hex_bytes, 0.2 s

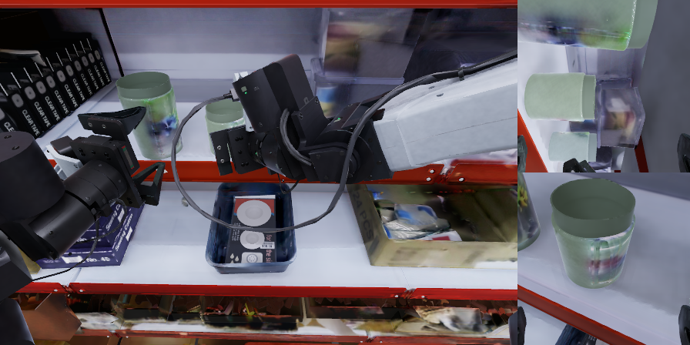R -20 246 388, -34 43 84, 92 -4 39, 98. L -174 217 336, 28 0 96, -4 -100 1, 98. Camera 332, 0 64 77, 100 0 0

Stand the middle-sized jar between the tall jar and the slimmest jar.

7FF7FC7BA80080080000A800800800800800800003
